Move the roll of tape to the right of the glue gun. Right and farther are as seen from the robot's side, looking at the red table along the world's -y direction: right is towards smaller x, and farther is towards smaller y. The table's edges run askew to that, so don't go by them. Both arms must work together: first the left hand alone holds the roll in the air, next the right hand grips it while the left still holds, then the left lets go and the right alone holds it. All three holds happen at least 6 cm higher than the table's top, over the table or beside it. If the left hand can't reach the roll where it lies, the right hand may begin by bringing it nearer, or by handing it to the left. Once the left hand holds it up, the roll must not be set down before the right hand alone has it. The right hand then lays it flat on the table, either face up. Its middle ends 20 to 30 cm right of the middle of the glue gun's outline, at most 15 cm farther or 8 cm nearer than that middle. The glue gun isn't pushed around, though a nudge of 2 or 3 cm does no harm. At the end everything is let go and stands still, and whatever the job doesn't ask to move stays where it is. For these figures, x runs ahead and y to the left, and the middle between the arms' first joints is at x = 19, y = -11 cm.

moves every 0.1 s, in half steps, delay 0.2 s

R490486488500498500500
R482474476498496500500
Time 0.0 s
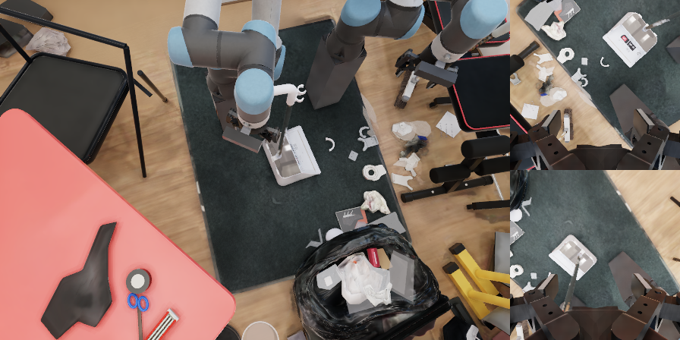C577 R500715320499600504409497540085 L618713360499600503408498540085

R464452454498492500500
R454444442496488499500
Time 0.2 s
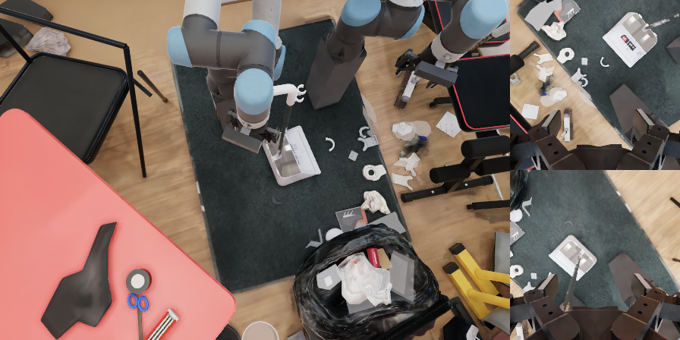C577 R499712318499600503408498539085 L618713360499600503408498540085

R435432416496482499500
R423432402494476501500
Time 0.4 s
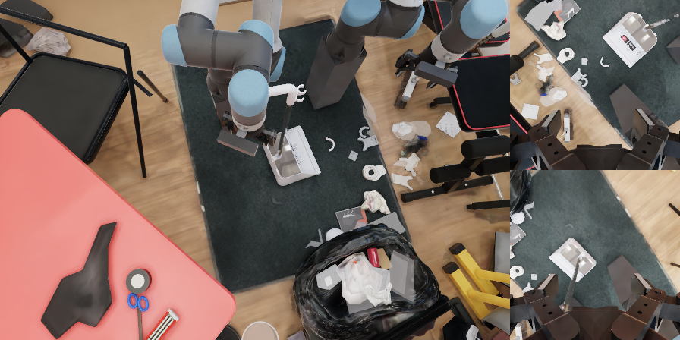C577 R495707313499600502407498536085 L618713360499600503408498540085

R412438387492472500500
R408446385490470500500
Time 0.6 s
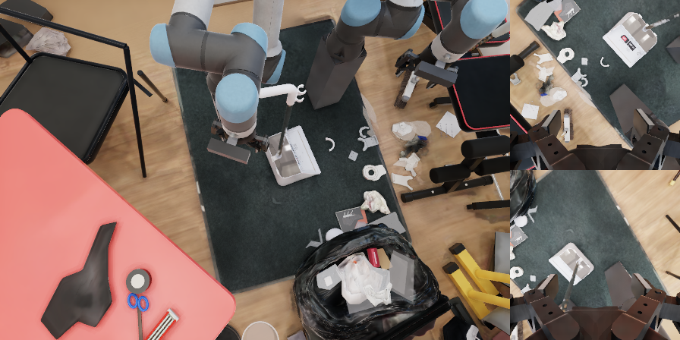C577 R489701304499600500405499530085 L618713360499600503408498540085

R407460382490468498500
R405466380490468498500
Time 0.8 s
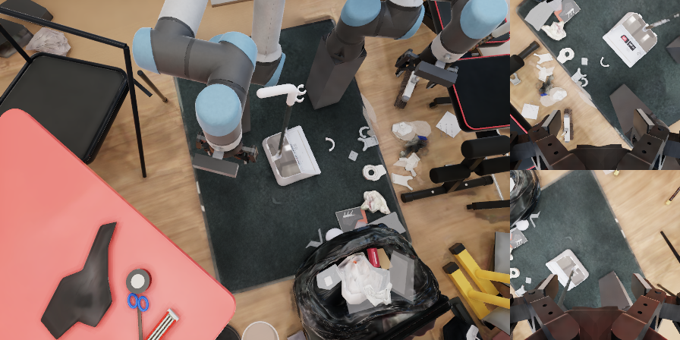C577 R481696293499600496402499521085 L618713360499600503408498540085

R405476378490466500500
R404482376490468500500
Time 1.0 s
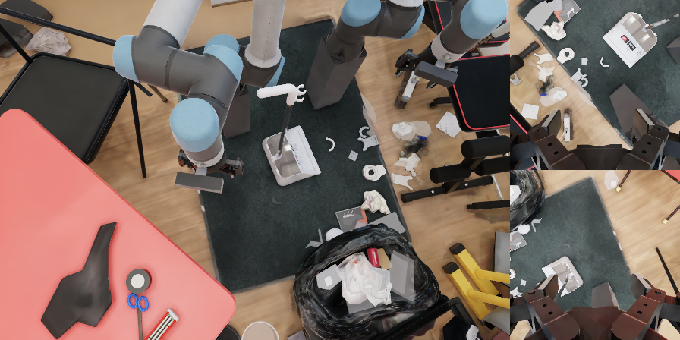C577 R472692283500600493401500510085 L618713360499600503408498540085

R404492376492468500500
R402496375492470498500
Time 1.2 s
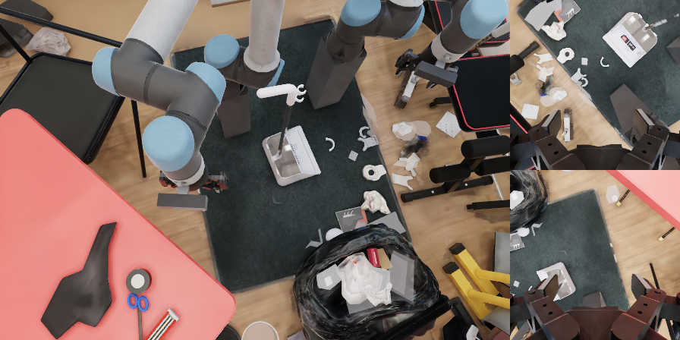C577 R464690271500599489400500500085 L618713360499600503408498540085

R402506375492474498500
R402510375492476498500
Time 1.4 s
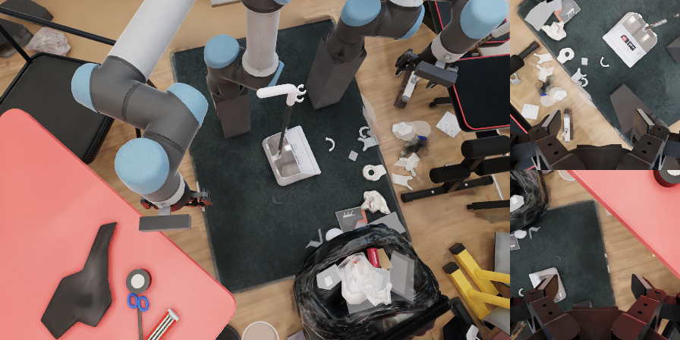C577 R455689260502599487400500490085 L618713360499600503408498540085

R407520382494484499500
R410522387498488500500
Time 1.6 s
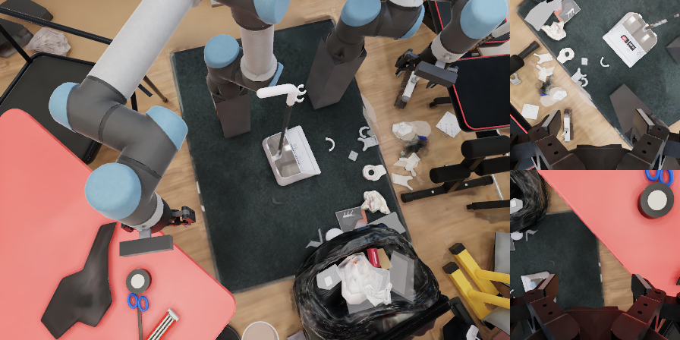C577 R446690249503599484401500483085 L618713360499600503408498540085

R423526404
R433526416
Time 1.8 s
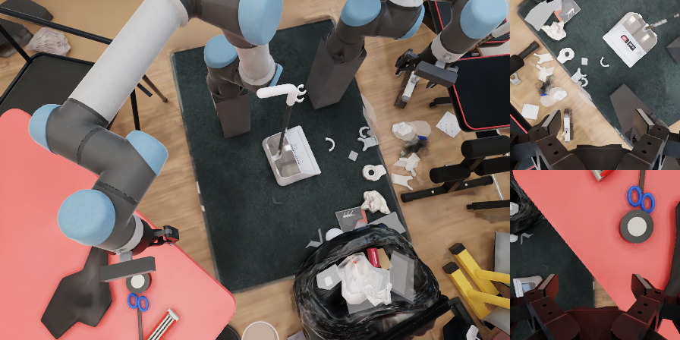C577 R438691238504598483402500479085 L618713360499600503408498540085

R452526442
R464522456
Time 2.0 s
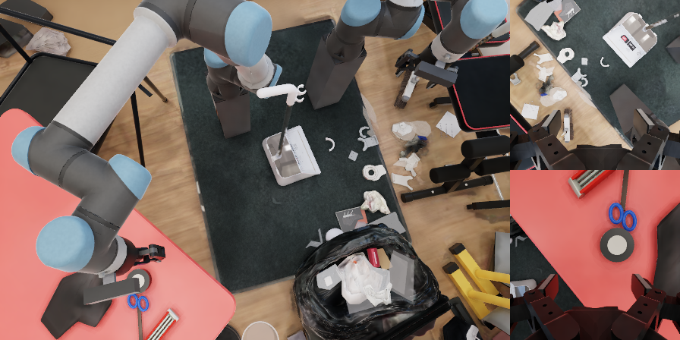C577 R432693230504599483403500478085 L618713360499600503408498540085

R481514480
R491508492
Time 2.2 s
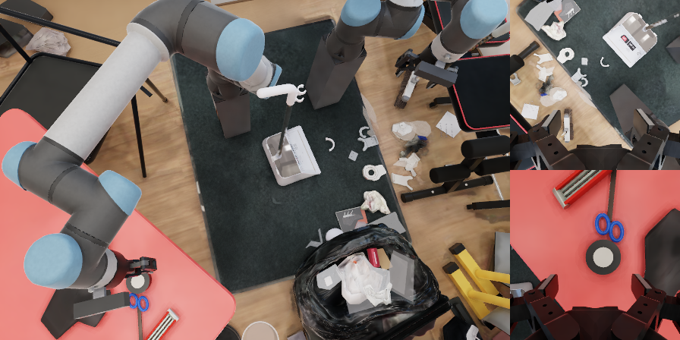C577 R429695226504599483403500478085 L618713360499600503408498540085

R498504502
R498504502
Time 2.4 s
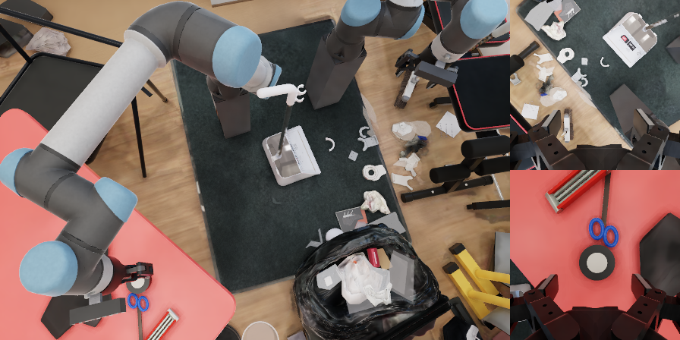C577 R428696225504599483403500478085 L618713360499600503408498540085

hold
hold
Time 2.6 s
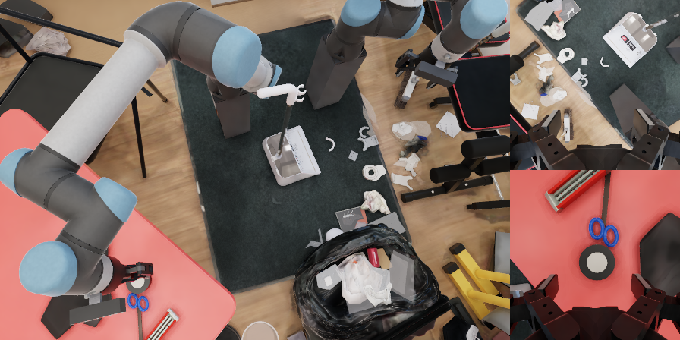C577 R428696225504599484403500478085 L618713360499600503408498540085

hold
R499528494500500500495
R500552488500500500495
R499572484500500500493
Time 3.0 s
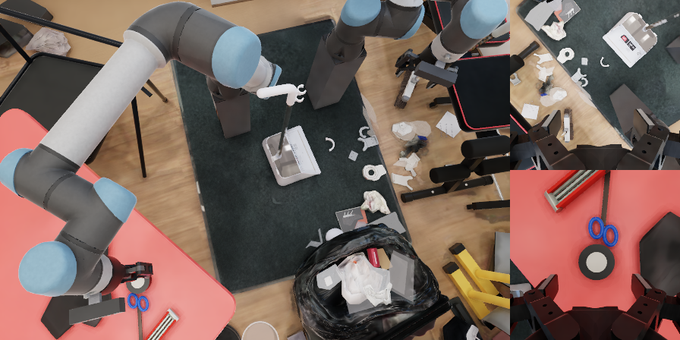C577 R427697225504599484403500478084 L618713360499600503408498540085

R501574484
R503562486
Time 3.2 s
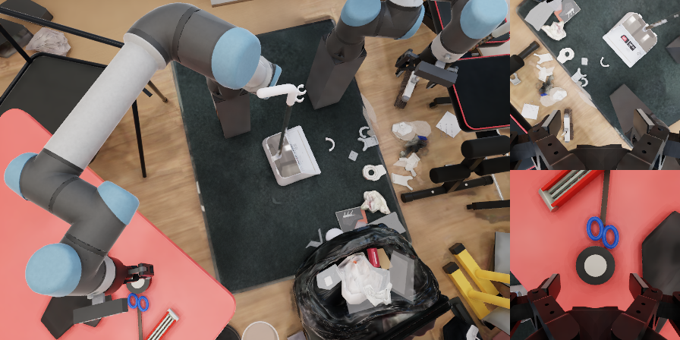C577 R427703223504599484403500478080 L618713360499600503408498540085

R504550489
R505528493
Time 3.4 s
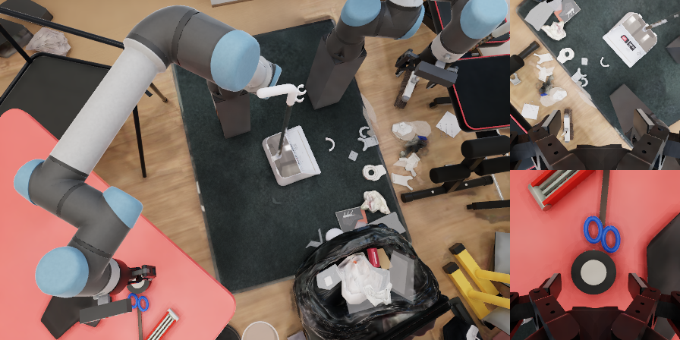C577 R427709222504599484403500478078 L618713360499600503408498540085

R505520497
R504508499
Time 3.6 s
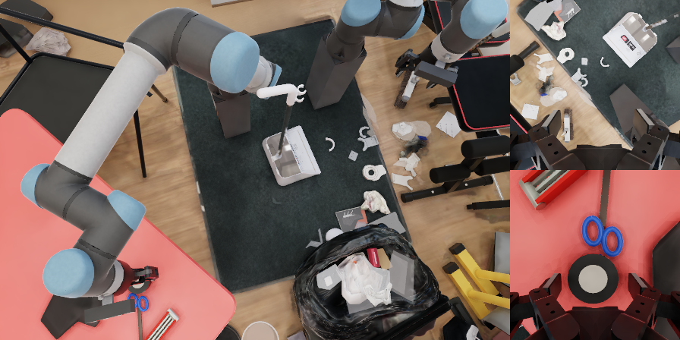C577 R427712221504599484403500478078 L618713360499600503408498540085

R504504499
hold
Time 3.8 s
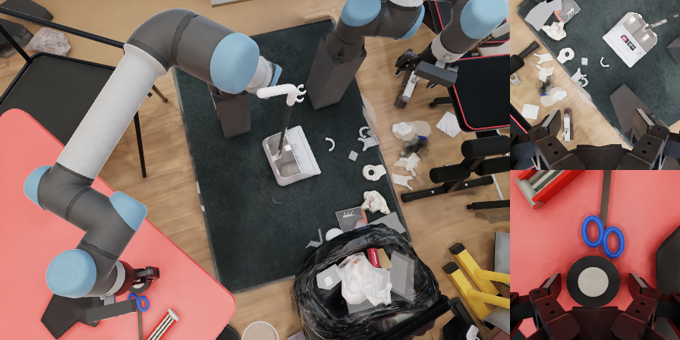C577 R427713221504599484403500478078 L618713360499600503408498540085

hold
hold
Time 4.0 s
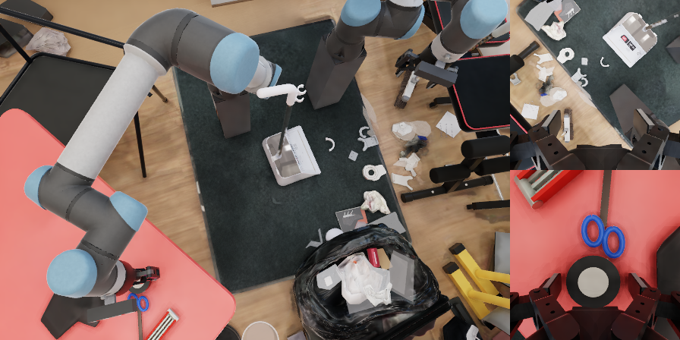C577 R427713221504599484403500478078 L618713360499600503408498540085

hold
hold
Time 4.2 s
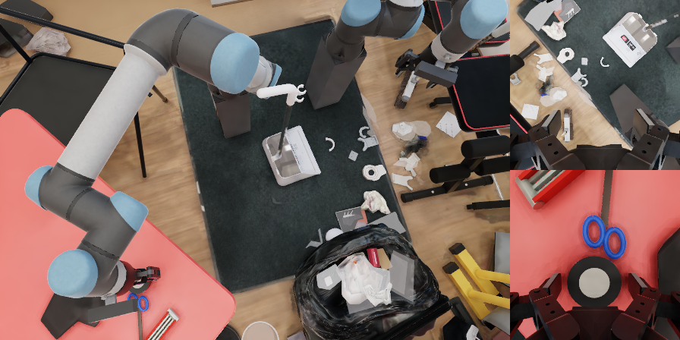C577 R427713221504599484403500478078 L618713360499600503408498540085

R500500500500500500460 L487490491
R500500500500500500460 L473482481502500502500
R500500500500500500460 L448464463501498506500
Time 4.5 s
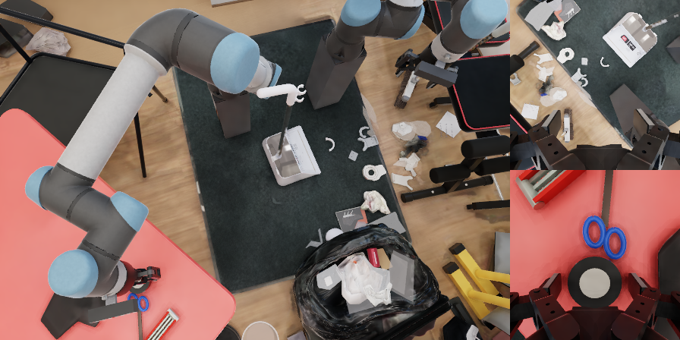C577 R428713221504599484403500478075 L617712359499600503408498540085

R500500500500500500475 L434456453502498511500
R498502500500500500478 L410440438501496515500
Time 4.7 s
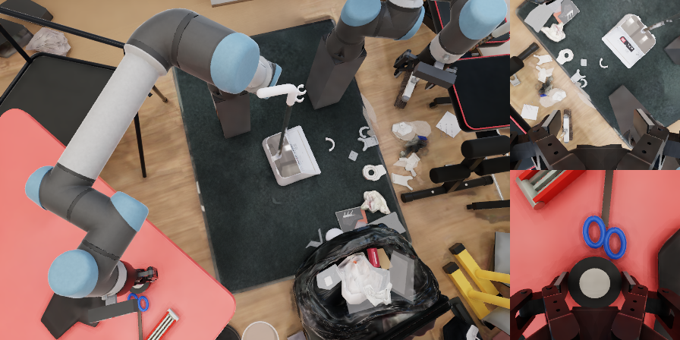C577 R428713221504599484403500478056 L614710357498600503408497540085

R498502500500500500478 L397434431503496517500
R498496500500500500478 L386428425504494519493
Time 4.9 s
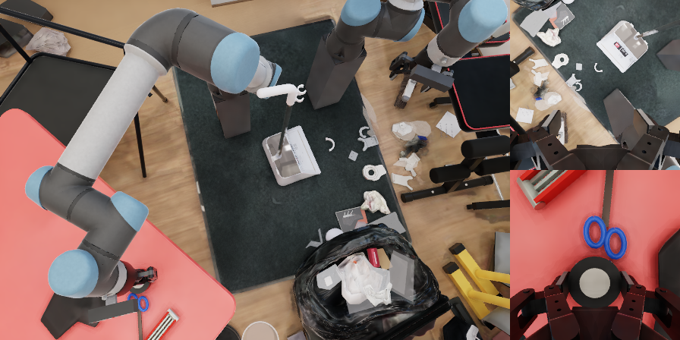C577 R428713221504599484403500478056 L607705351494600504408493539085

R500488502 L386430427504496521493
R499468506 L386432427506494523491
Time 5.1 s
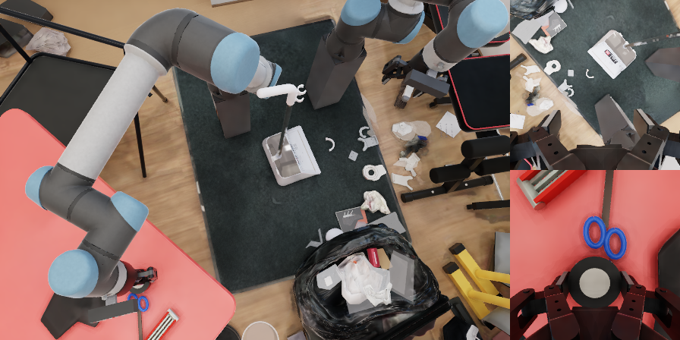C577 R428713221504599483403500478056 L597698345488599504408487537084

R500452510 L383432429506494523500
R501426525498496500490 L381434428505494525494
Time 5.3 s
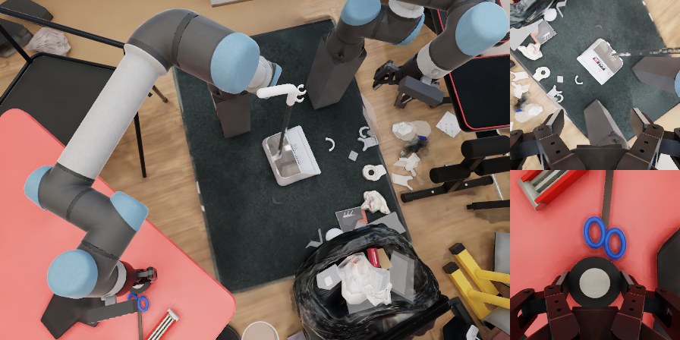C577 R428712221504599484403501478056 L586692338481598505409480536078

R505410536496494499490 L379434430505494525500
R512398555491480494490 L379438432505494527493
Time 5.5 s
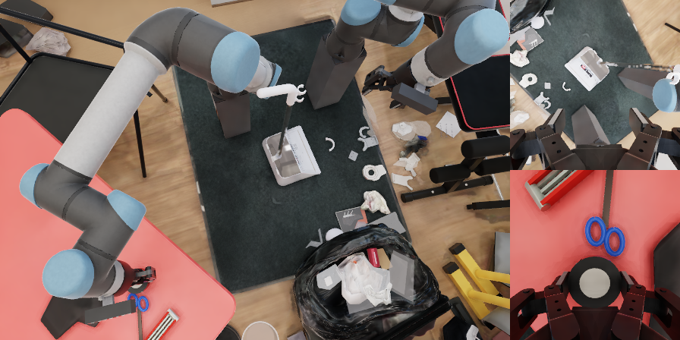C577 R428707223505599484403501477056 L576686331473596507410473533075

R516396564486468489490 L377438431505492527500
R519406573483454484490 L377440431505492529493
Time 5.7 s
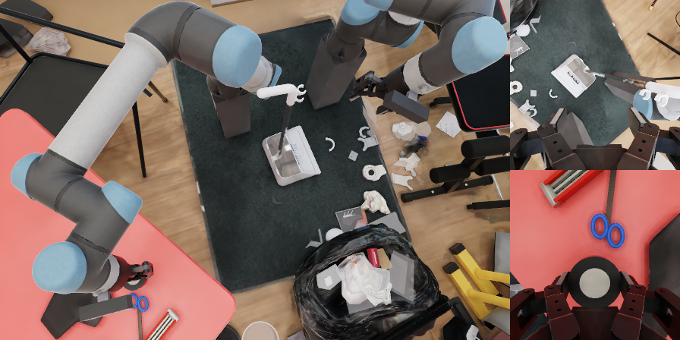C577 R429699226506598483404501474056 L565680325465593507412464531072

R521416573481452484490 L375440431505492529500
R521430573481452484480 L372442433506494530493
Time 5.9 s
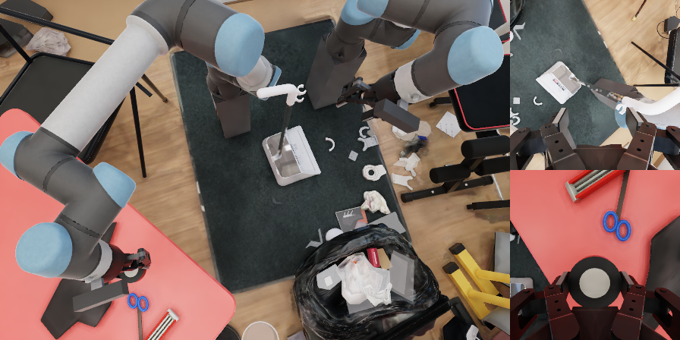C577 R431690233514597479408504460056 L554675319457590507415456528068

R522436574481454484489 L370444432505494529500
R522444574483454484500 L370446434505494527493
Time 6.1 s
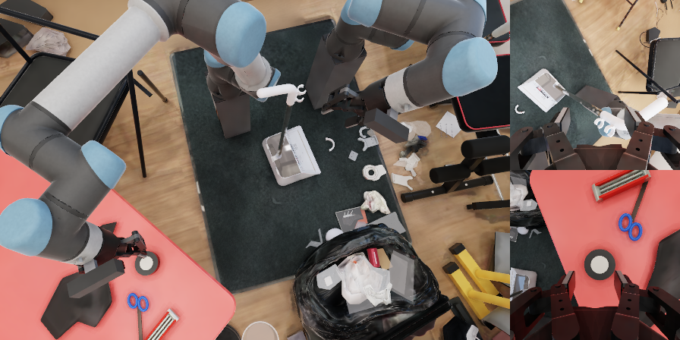C577 R433684239522595476416506446037 L543670313448585508418448525064

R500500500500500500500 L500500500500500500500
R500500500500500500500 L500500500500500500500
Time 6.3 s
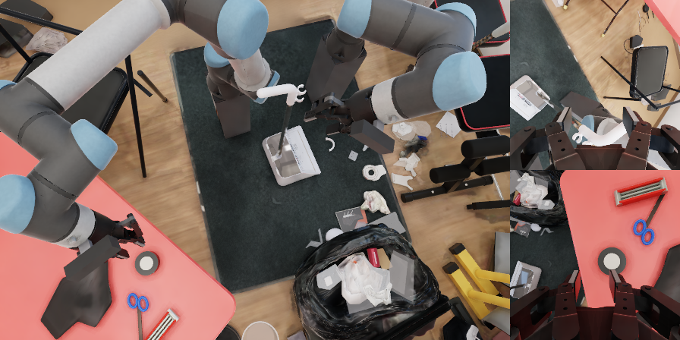C577 R435680245530592475425507435035 L531665307441580508423441523060

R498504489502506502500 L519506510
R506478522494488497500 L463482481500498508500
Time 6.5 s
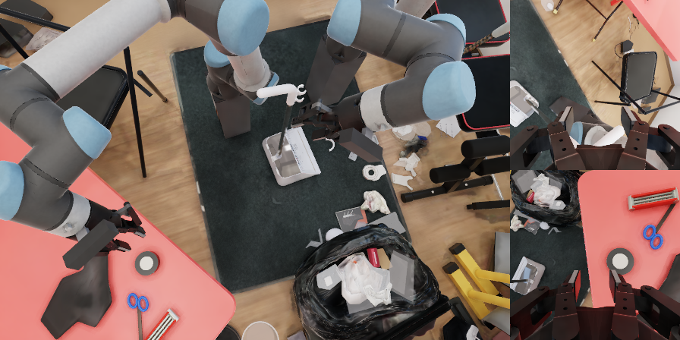C577 R434683243528593476421508439035 L536667309443582508421443524057

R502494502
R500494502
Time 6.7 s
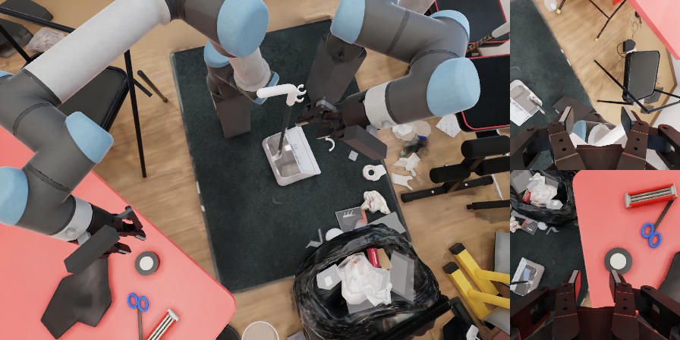C577 R435681245530592476425508434035 L531665307441580508423440523057

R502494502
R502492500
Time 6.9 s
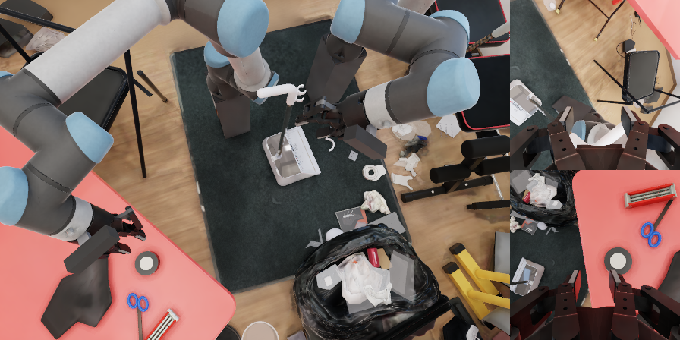C577 R435681245530592476424508435035 L531665307441580508423440523057

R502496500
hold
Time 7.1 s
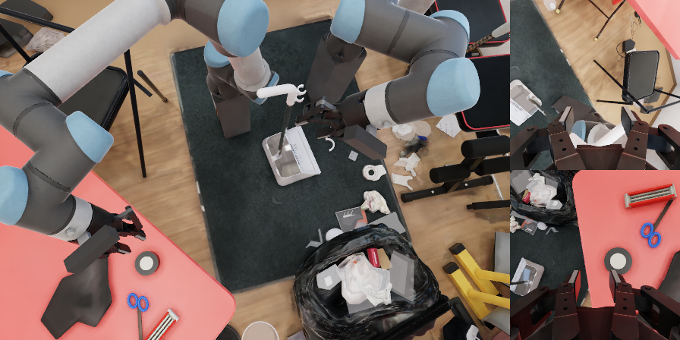C577 R435680245530592476424507435035 L531665307441580508423440523057

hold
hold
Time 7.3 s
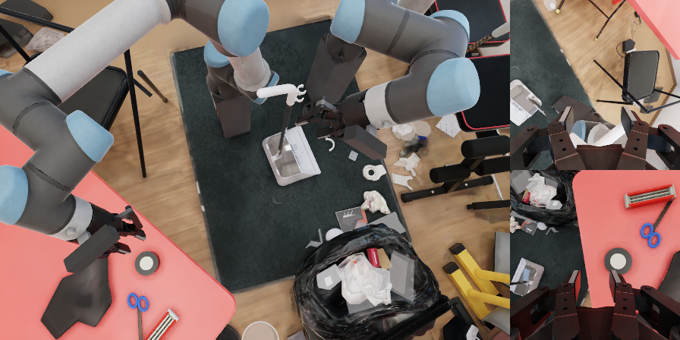C577 R435680245530592475424507435035 L531665307440580508423440523057

R494514487502500502520
R489530471503500507520
R482566458507504516540
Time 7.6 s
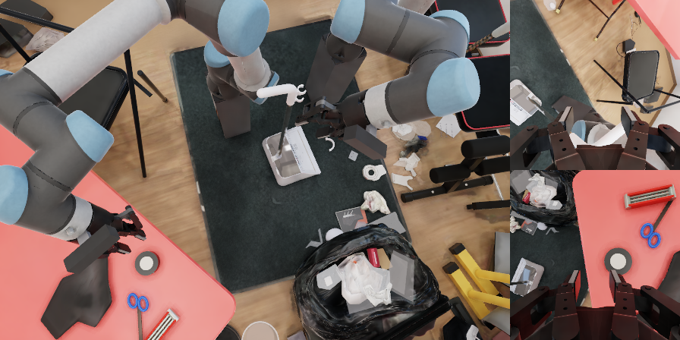C577 R435680245530592475424507435037 L531665307440580508423440523057

R480588453510506524536
R482588458510506522530
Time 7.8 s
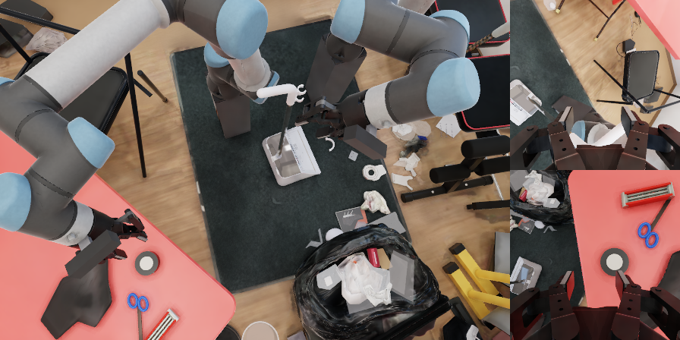C577 R433684241526594477424505435055 L531665307440580508423440523057

R485570462507502516519
R492540478505500505507
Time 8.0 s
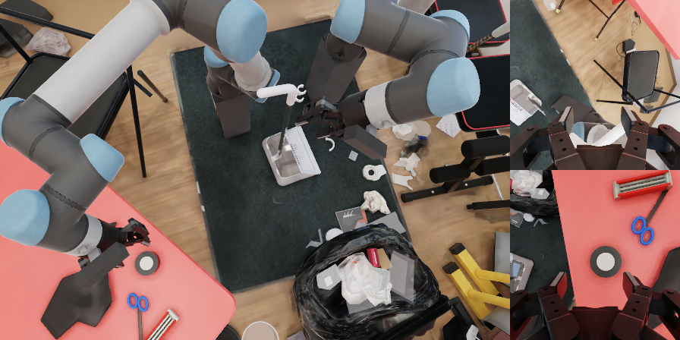C577 R431693237518596479422501437078 L531665307440580508423440523057

R498522489
R500506500
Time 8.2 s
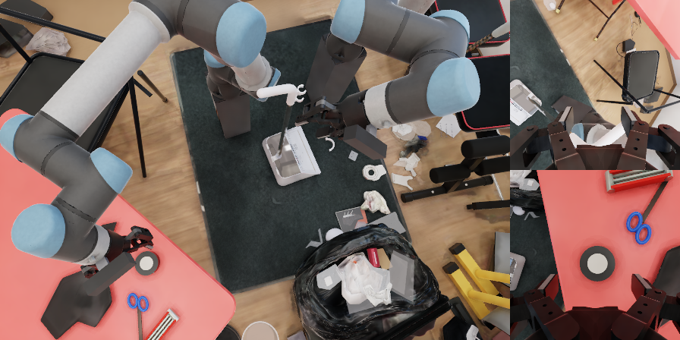C577 R430697235515597480422499437085 L531665307440580508423440523057

R500506500
R500506500
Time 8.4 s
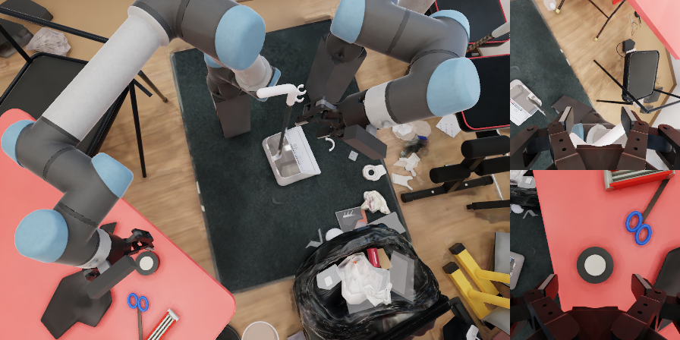C577 R430697235515597481422500437085 L531665307440580508423440523057

R500504500
hold
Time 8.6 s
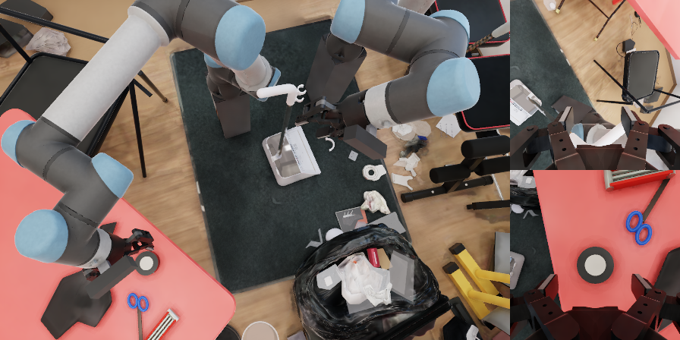C577 R430698235515597481422500437085 L531665307440580508423440523057

hold
R503524494500500500495
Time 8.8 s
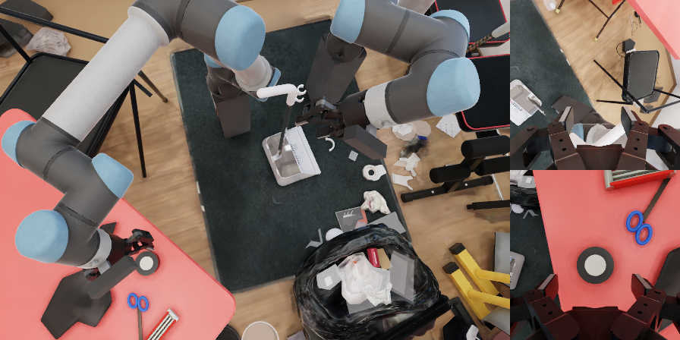C577 R430698235515597481422500437085 L531665307440580508423440523057

R506546489500500500495
R509564485500500500494
R509566485
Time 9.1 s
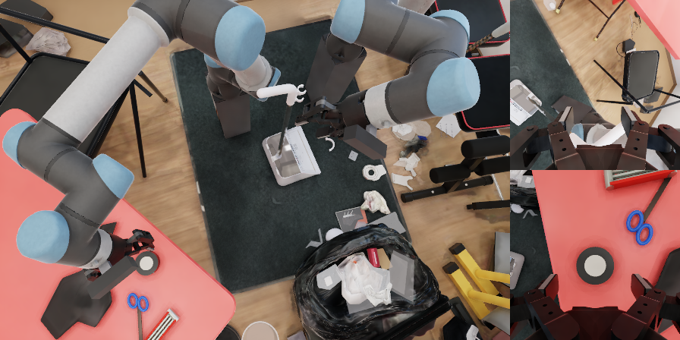C577 R431701234515597481422500437080 L531665307440580508423440523057

R508554489
R506544491
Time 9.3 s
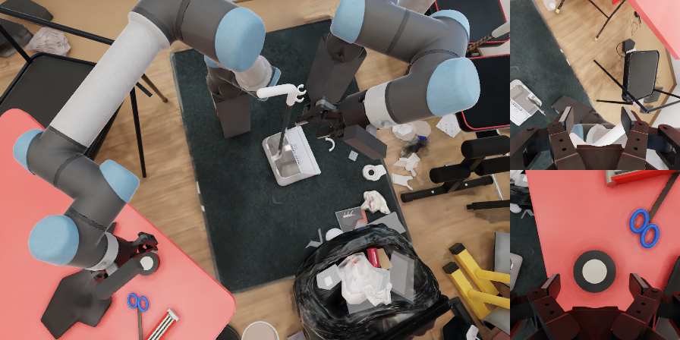C577 R432707233515597481422500437078 L531665307440580508423440523057

R505524495
R503516496
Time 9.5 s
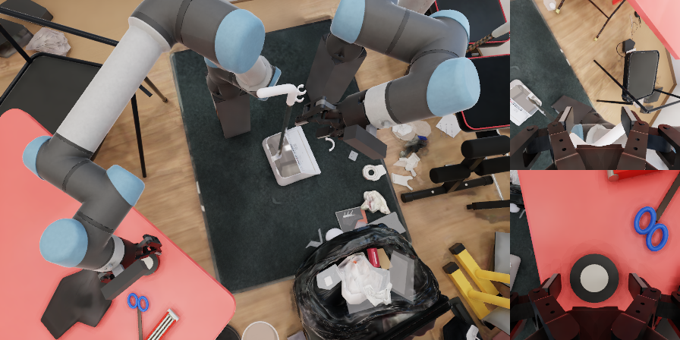C577 R432711232515597481422500437078 L531665307440580508423440523057

R502506500
hold
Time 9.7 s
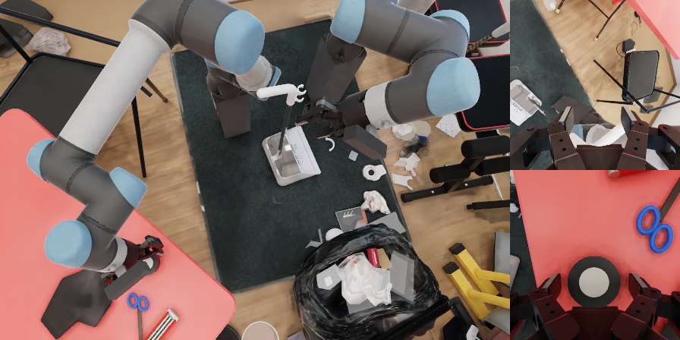C577 R432713232515597481422500437078 L531665307440580508423440523057

hold
hold
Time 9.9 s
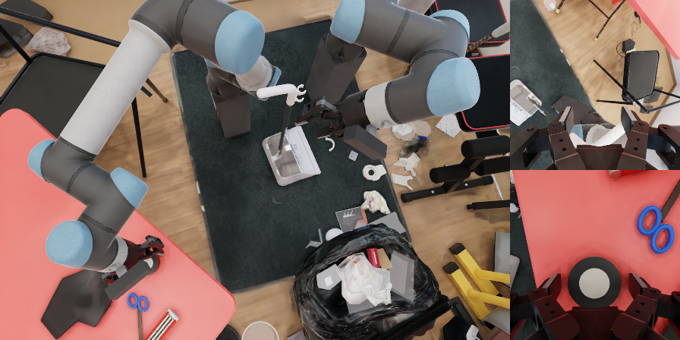C577 R433713232516597481422500437078 L531665307440580508423440523057

hold
R500500500500500500460 L500500500500500500488
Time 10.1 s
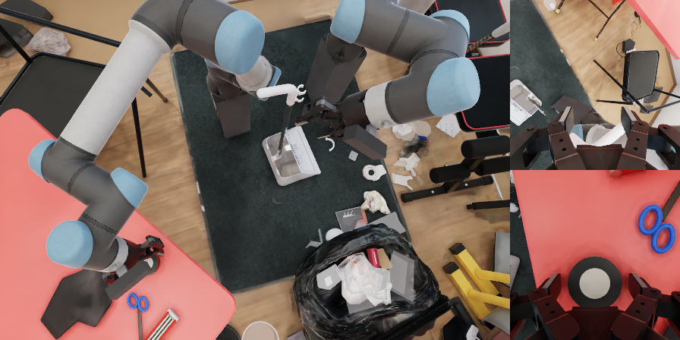C577 R433713232516597481422500437078 L531665307440580508423440523057

R500500500500500500460 L500500500500500500488
R500500500500500500460 L500500500500500500489
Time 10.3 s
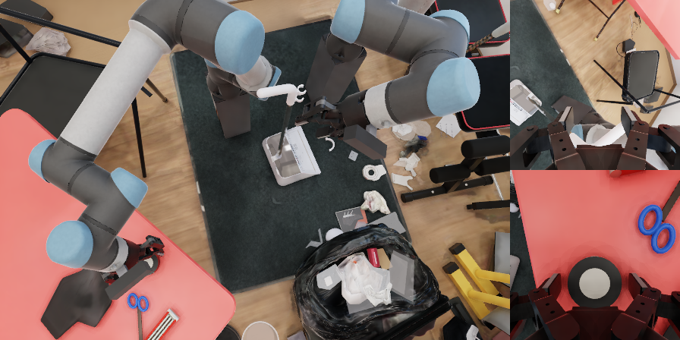C577 R433713232515597481422500437076 L531665307440580508423440523056

R500498500500500500474
R500502500500500500478
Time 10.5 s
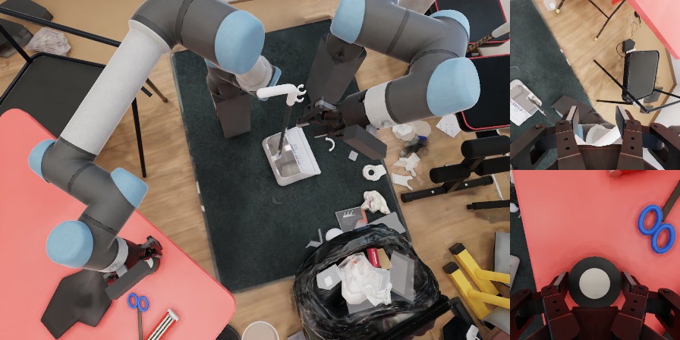C577 R433713232515597481422500437057 L531665307440580508423440523045

R500502500500500500478
R500502500500500500478
